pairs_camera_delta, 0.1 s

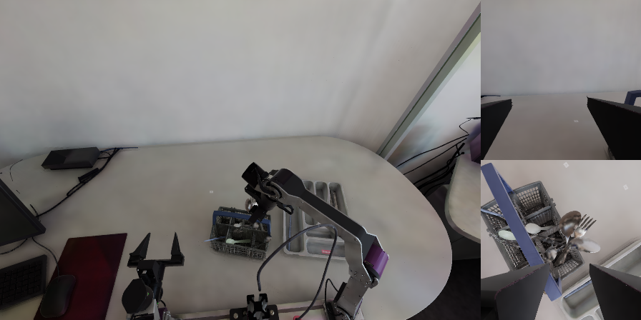R 76 166 732, -8 43 90, 63 -68 38, 44. L -258 252 694, -3 -77 64, 100 -2 2, 87. Camera 906, -2 -66 -75

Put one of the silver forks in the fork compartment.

R: position x=-28 y=+17 z=-17 rotation rx=+0.9 ry=-3.3 rz=-5.2 grip=+1
